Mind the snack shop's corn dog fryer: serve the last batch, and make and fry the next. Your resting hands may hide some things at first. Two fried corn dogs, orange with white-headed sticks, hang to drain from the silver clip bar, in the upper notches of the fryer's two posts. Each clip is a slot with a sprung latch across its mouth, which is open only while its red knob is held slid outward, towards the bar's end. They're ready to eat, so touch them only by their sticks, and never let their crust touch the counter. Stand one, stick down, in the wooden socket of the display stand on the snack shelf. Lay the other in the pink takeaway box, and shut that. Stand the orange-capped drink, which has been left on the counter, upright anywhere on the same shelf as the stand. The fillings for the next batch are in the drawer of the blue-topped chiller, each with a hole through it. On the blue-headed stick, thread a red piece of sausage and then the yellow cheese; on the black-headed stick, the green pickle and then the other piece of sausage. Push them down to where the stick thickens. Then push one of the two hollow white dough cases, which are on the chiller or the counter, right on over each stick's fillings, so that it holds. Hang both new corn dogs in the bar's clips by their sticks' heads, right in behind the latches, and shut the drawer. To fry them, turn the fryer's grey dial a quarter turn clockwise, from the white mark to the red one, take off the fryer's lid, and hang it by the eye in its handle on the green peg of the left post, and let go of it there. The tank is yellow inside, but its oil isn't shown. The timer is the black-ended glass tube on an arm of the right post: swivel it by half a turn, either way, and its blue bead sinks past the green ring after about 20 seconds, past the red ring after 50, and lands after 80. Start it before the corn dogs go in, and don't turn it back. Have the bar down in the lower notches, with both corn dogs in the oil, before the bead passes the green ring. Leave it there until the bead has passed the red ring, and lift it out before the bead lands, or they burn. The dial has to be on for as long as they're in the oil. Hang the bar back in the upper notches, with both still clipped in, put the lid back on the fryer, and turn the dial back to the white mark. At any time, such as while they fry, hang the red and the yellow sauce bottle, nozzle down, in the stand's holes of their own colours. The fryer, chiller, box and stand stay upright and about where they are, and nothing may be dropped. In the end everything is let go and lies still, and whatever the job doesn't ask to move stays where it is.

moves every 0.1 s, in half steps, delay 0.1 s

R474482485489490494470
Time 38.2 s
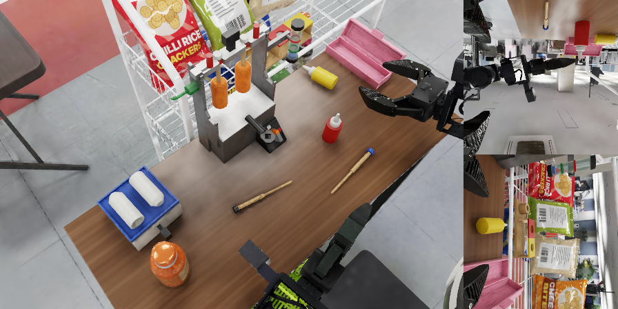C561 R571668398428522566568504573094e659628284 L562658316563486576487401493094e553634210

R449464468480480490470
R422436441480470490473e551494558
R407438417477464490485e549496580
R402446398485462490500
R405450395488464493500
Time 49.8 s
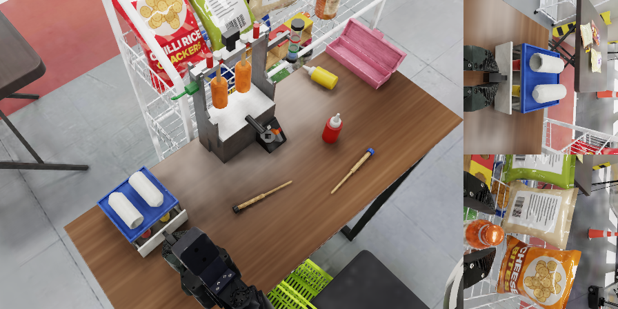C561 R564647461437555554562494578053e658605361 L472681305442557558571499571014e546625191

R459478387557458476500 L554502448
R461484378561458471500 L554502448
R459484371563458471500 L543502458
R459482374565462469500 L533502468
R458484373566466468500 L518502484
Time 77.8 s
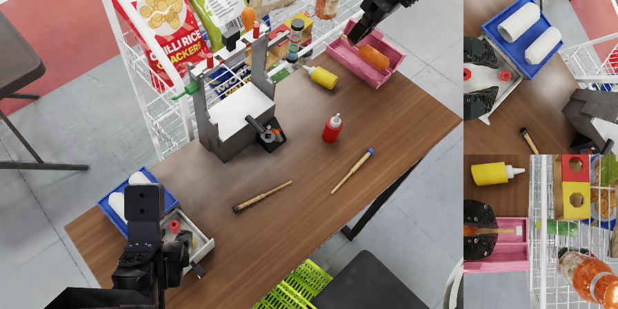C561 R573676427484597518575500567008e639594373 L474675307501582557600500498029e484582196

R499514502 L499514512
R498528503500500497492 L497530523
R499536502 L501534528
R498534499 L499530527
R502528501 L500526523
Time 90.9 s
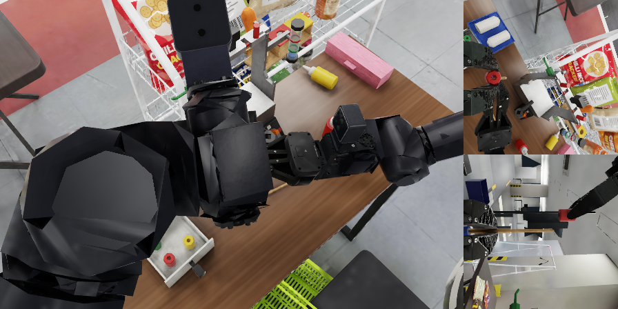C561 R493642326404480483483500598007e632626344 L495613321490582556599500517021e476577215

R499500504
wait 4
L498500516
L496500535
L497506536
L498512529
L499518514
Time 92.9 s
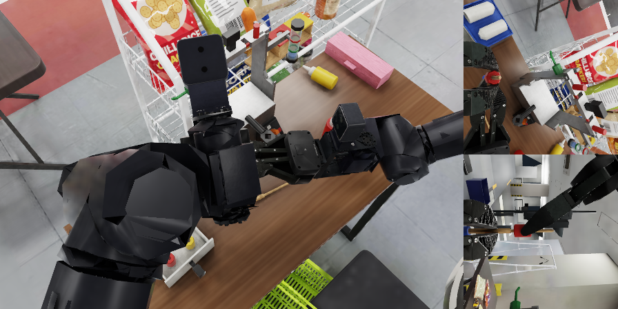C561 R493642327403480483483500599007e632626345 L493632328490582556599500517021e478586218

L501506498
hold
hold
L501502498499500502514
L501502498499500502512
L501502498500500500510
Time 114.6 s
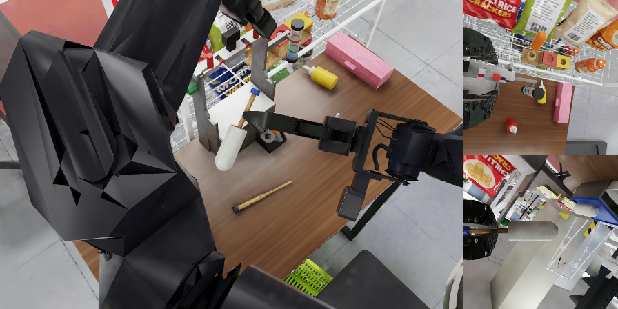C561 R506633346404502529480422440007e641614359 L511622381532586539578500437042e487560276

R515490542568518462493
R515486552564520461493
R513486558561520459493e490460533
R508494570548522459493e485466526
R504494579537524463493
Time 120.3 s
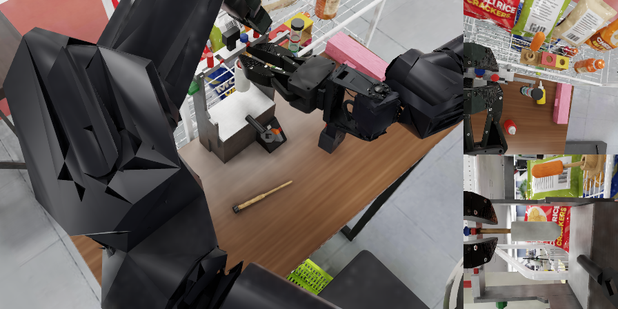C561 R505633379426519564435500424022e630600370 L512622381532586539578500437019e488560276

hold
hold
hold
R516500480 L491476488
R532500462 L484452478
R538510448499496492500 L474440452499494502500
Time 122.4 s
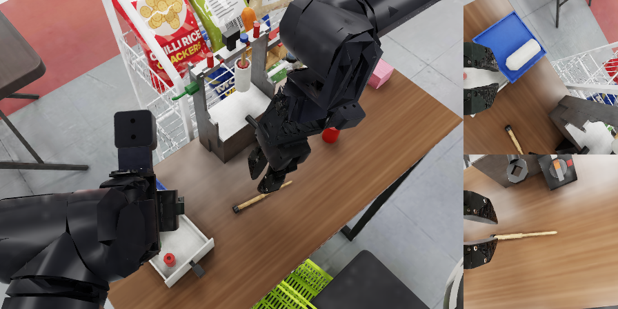C561 R512673330479598495544505410022e586575364 L471661313496590543600500508020e477578211

R498518496496492492500 L472570435498476499500
R497504500 L482554448497482500500
Re503512500 L490526474498490499500
Re503512500 L501512486
R501500496
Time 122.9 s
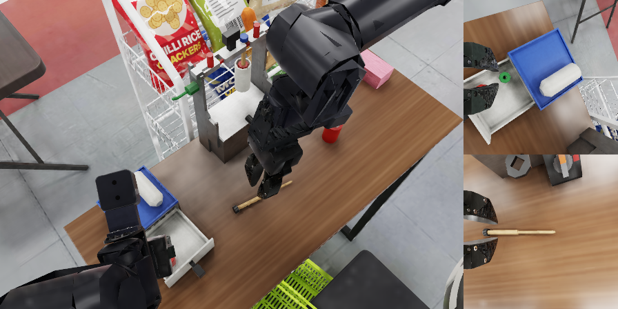C561 R512677330485598492549501413022e583575360 L466674301490591541597500525020e480578202

hold
hold
hold
hold
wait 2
R497520498 L497518508500500500509
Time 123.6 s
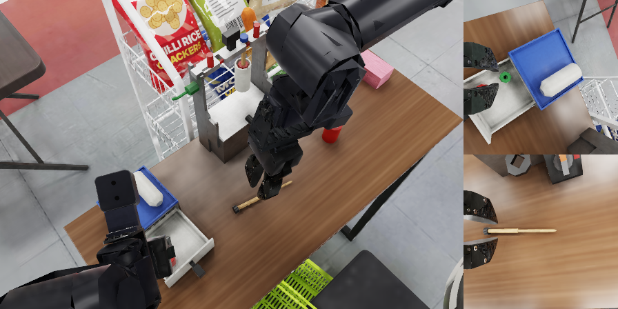C561 R512677329485598491549500413022e583576360 L466674301490591541597500525020e480579202

R494538498 L495534516500500500509
R495544493 L500540520500502500508
R497542495 L501538518
R495536496 L500534516
R497532498 L500530513
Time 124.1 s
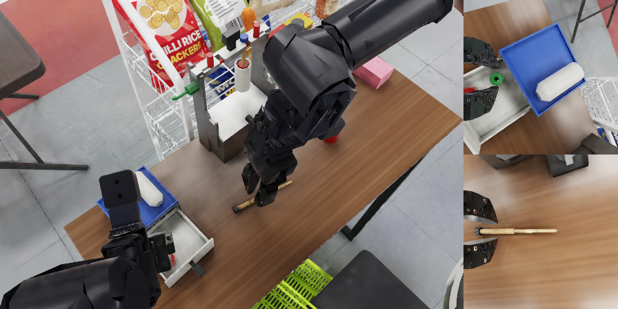C561 R511685329484598491549500413022e581579358 L464681305489591541597500524028e480583206

R498518499 L502518507
R500508497e501514496 L503508502
Re502512497
hold
hold
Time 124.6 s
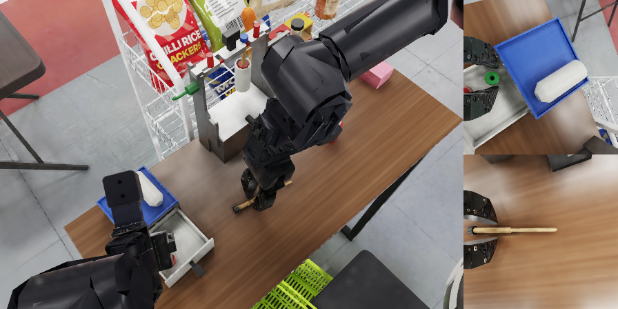C561 R510688328485598491549500413022e581582356 L464684306490591541597500524029e480585208

hold
hold
R502500501500500500477 L500500500500500500471
R500500500500500500477 L500500500500500500471
R500500500500500500484 L500500500500500500479
R501500498500500500493 L500500500500500500480
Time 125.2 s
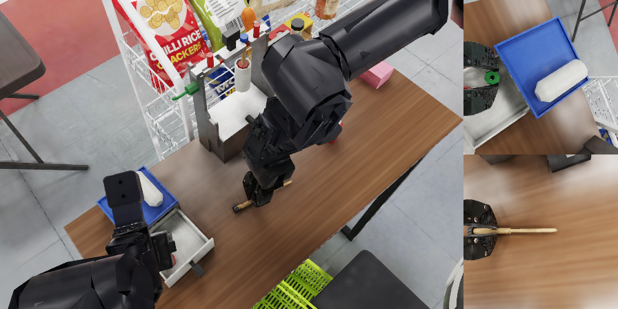C561 R510688328485598491549500413007e582582357 L464684306490591541597500524021e480584208

R501500498500500500493 L500500500500500500480
R501500498500500500493 L500500500500500500480
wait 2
R500474500 L500474500
R497446500499500502493 L500450500
R474430510494514523493 L505424509
R459430516487530543493 L514414514
R465442513474548543493 L534398524502502501490
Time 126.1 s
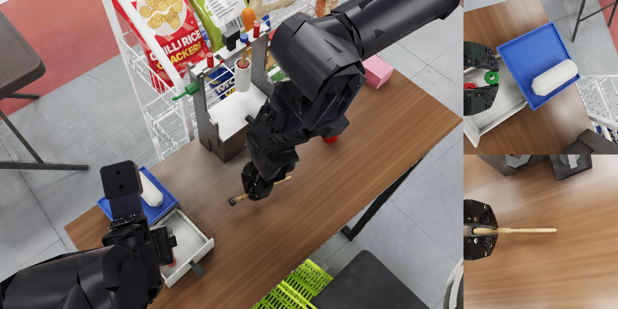C561 R508678329474596490542502410007e587582361 L466675306490591540597500524021e479581207

R466448504466558540493 L542386531502504501490
R469456504460562532493 L550380537503506502490
R476462504455562525493 L550380537503506502490
R476466504451560523493 L553380536503506500490
R481470505448558520493e579572478 L550380537503506500490e488492541
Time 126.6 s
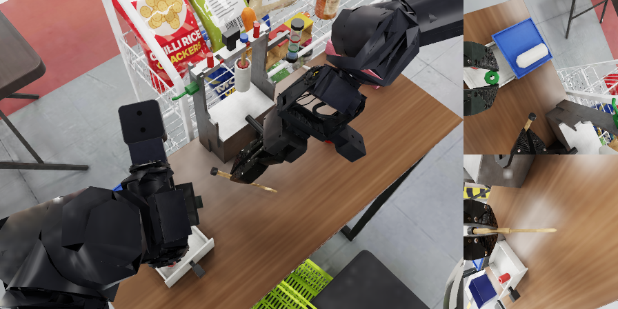C561 R500666332440579485493477403007e613596369 L478648312491591540598500522021e477576210

R485474503445556515493e570570469 L550380537504506501490e487490546
R486474502440556514493 L553384536504504501490
R488474503439554513493 L546396529502504501490
R490478503439550510493 L543408526502506501490
R490478503435546508493 L530432521
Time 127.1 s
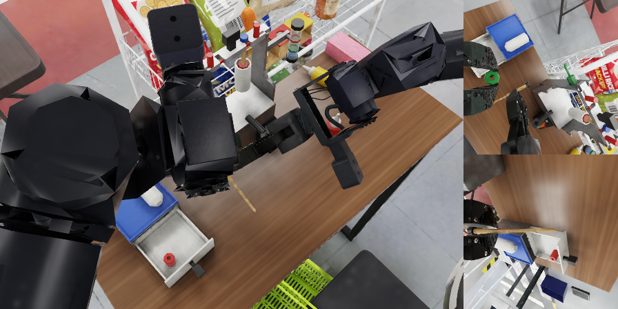C561 R495659332423561483459431441007e629612361 L491621319493591541598500518021e474572221

R490478500433544508493 L520450516
R491478498433542508493 L509476507e498468503
R494478495431540507493 L503490502e498470496
R495480496429538506493 L494494498
R495480496428536507493 L496496499
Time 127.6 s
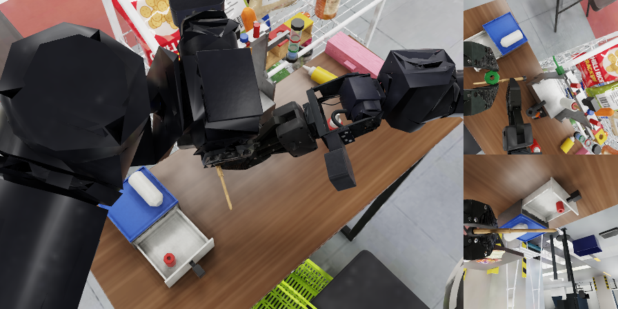C561 R493653331412545482453412509007e637623348 L495614322493591541599500517021e473565224

R497480498427534506493
R498482496425530505493
R498480496424528504493e505534420 Le499482494
R500482497425526502493e503530418 Le501480493
R499482494425522502493 L497496500
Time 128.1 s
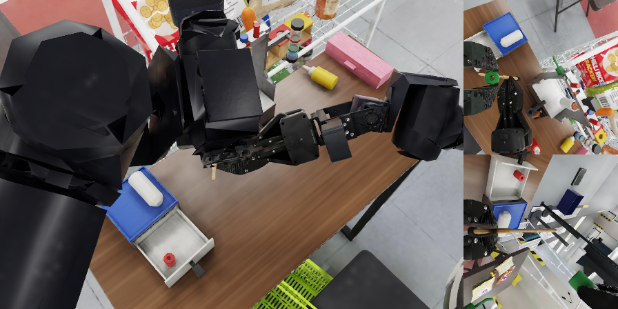C561 R492648329406528482468440573007e640632331 L495613321493591541599500517021e473564224

R501484496425520502493
R502486497435518502493
R502490497443514501493e505504471
R501492498459510501493e507500501
R503496500474506500493
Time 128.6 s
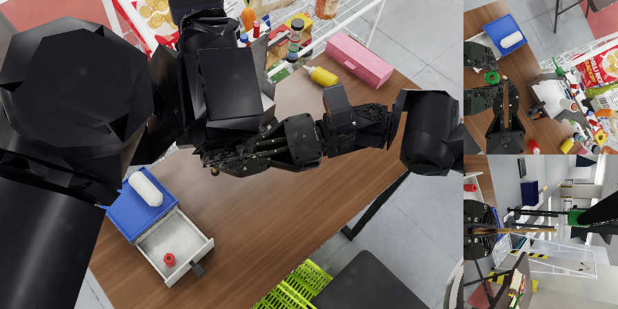C561 R493644327403516483482492598007e640635316 L495613321492591541599500517021e473563224

R501496496489502501493
Re501500506 Le501490496
Re500498510 Le501490496
hold
hold
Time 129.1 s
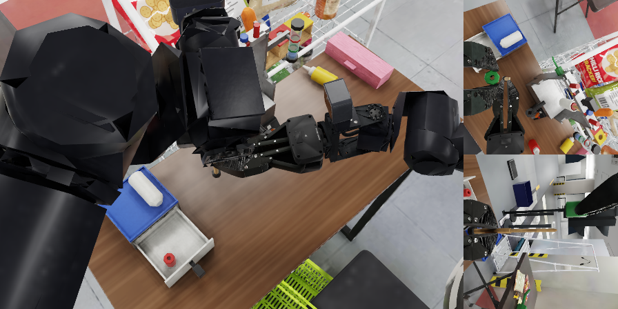C561 R493643327402514484484500599007e641635317 L495613322492591542599500517021e473561223

hold
hold
hold
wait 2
L498502516
L496504535
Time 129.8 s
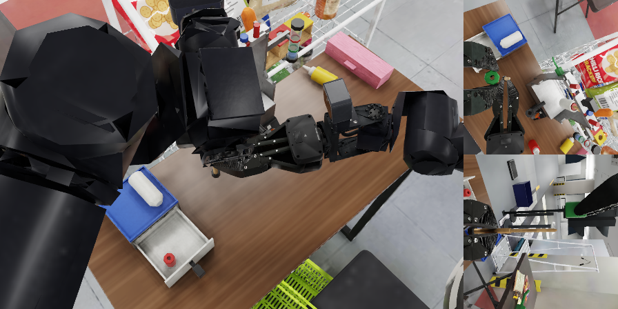C561 R493643327402514484484500599007e641635317 L494613322492591542598500517021e473561224

L497510536
L499514530
L499520514
L502522504
L503530500
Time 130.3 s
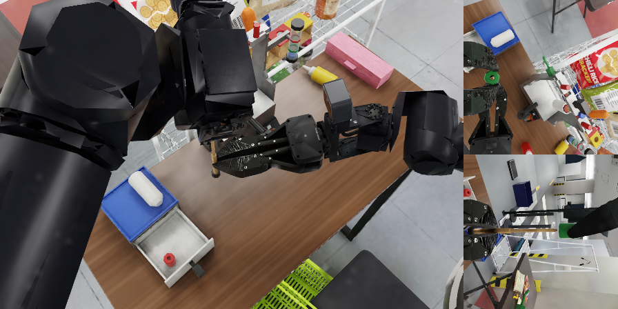C561 R493643327402514484484500599007e641635317 L493616328492590542598501517021e472563229

L503538500
L501550498
L501558498
L502558497
L502554497
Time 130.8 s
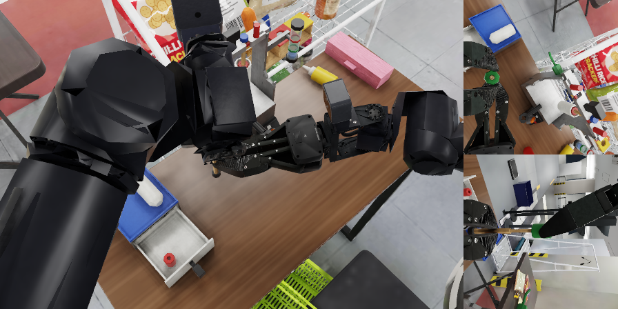C561 R493644327402514484484500599007e641635317 L494627329492590542599501517021e473567229

L502540497
L501530498
L501516498
L501506498
hold
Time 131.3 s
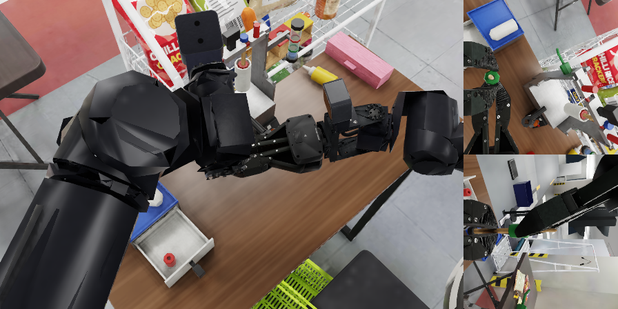C561 R493643327402514484484500599007e641635317 L494634329492591542599501517021e473571228

hold
L501502498501500498514
L501502498501500498512
L501502498500500500510
hold
hold
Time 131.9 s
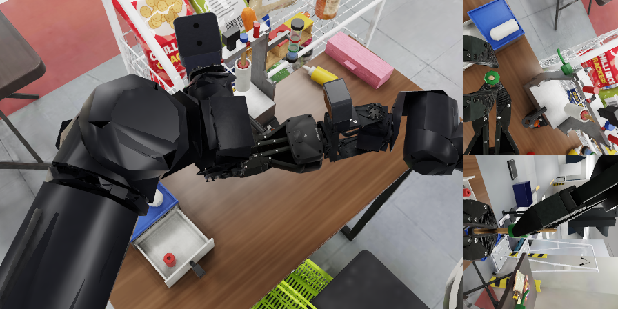C561 R493643327402514484484500599007e641635317 L493634328492590542598500517031e473571227

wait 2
L503476490
L503452480
L488458463500492500500
L479478453500482500500
L464534436497470500500
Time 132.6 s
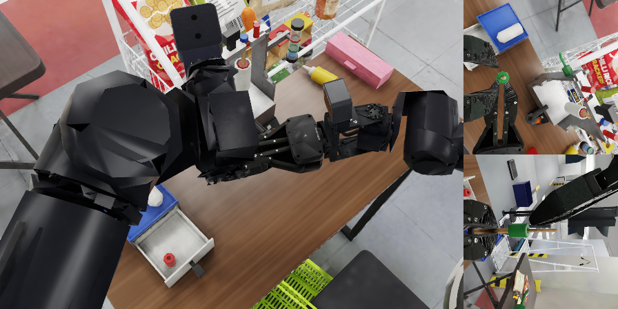C561 R493643327402514484484500599007e641635317 L494627323492591542598500521031e473568222

L456582427497462500500
L456614420496462499500
L464622423496464499500
L466626427496466499500
L470626428497468498500
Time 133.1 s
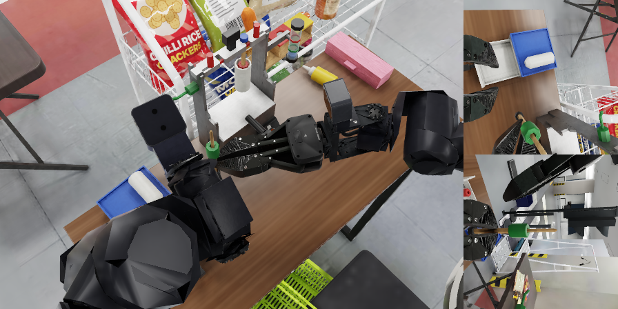C561 R493643327402514484484500599007e641635317 L482648308478590537586500551031e478572205

L472614435497470498500
L477604439497474500500
L483578456497482500500
L490558464498486499500
L492528484500492500500e506514492
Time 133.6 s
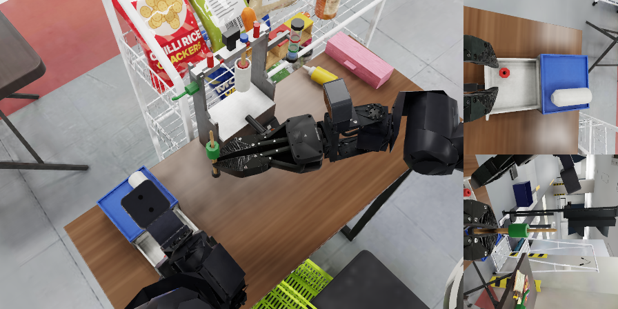C561 R493643327402514484484500599007e641635317 L476672295471590531573500568031e481576198

L500514487
L498502496
hold
hold
hold
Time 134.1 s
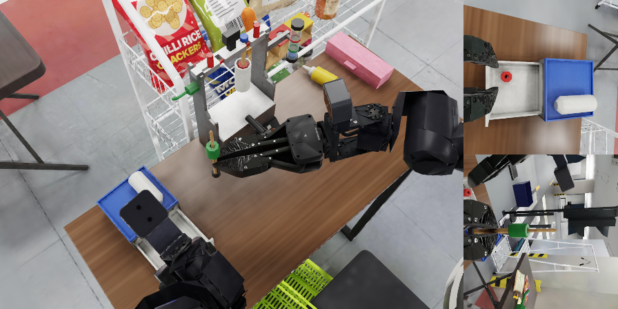C561 R493643327402514484484500599007e641635317 L475674294470591530572500570031e482578198

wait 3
L492516507
L485532513
L488540516
L492538514
L493534512
L491530511
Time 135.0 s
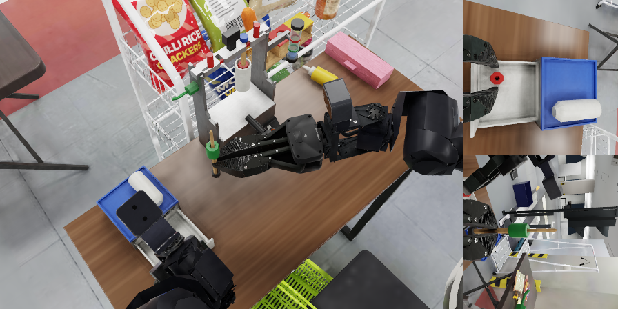C561 R493643327402514484484500599007e641635317 L472681297470591530571500570031e481581201

L498518506
L502506501
hold
hold
L502500501500502500469
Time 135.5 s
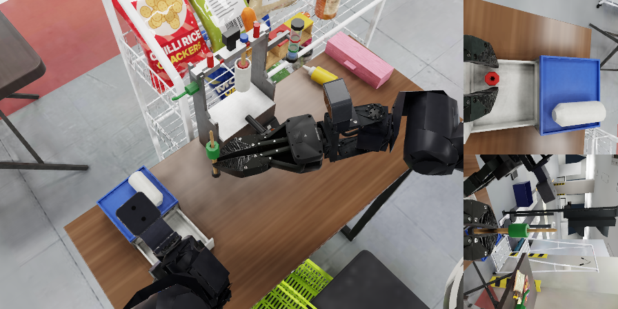C561 R493643327402514484484500599007e641635317 L471684297470591530571500570031e481583203

L502500501500502500469
L502500501500500500477
L502500501500500500481
L500500500500500500481
L502500501500500500481
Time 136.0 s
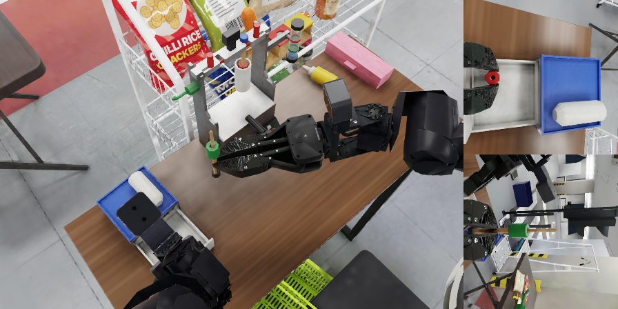C561 R493643327402514484484500599007e641635317 L471684297470591530572500570019e481583203

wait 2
L500470500
L502442501
L506412518502510501490
L518400529500520500490
L527380544500526500490
L532368553502530501490
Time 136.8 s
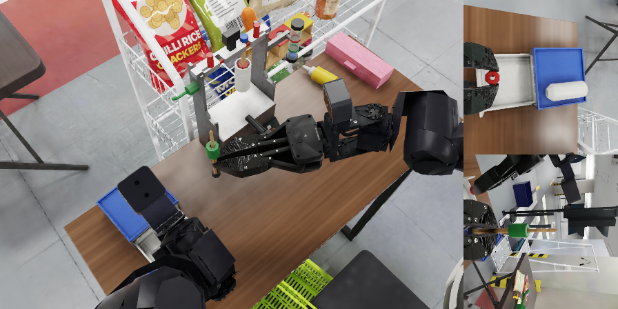C561 R493643327402514484484500599007e641635317 L476668300475592531578501562019e480577202

L537362560504534501490
L540362559504534501490
L538362558505534504490
L539364561506534502490e482488565
L535376556506532502490e484486566
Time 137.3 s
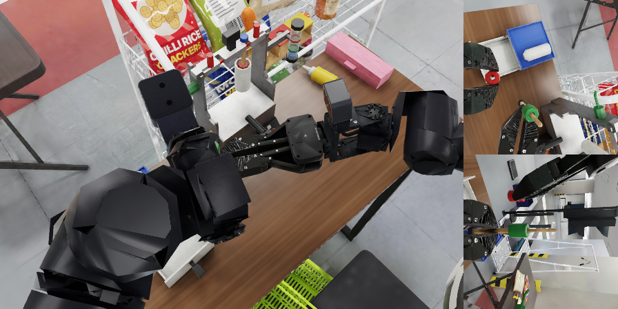C561 R493643327402514484484500599007e641635317 L488636312486592537593500536019e476571211

L535386550506528502490
L526414535504520501490
L518436529504514501490
L505470514502506501490
L501488506
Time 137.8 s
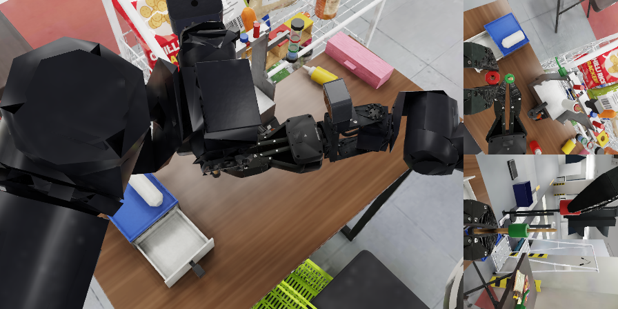C561 R493643327402514484484500599007e641635317 L495615321493591542599500517019e473567224

hold
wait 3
L496502518
L494502536
L496508538
L497512530
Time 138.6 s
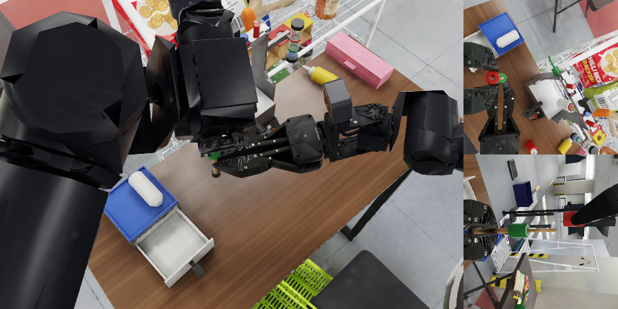C561 R493643327402514484484500599007e641635317 L494614325493591542599500517019e473567228

L499518514e498490506
L502520504e499490494
L497524498
L498532499
L501542498
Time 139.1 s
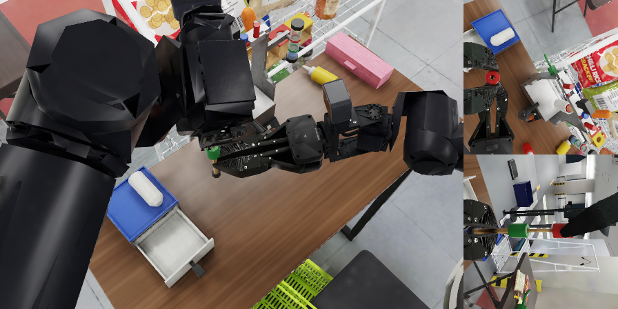C561 R493644327402514484484500599007e641635317 L494619328492591542599501517019e473567230

L501546498
L501538498
L501528498
L501512498
L501506498
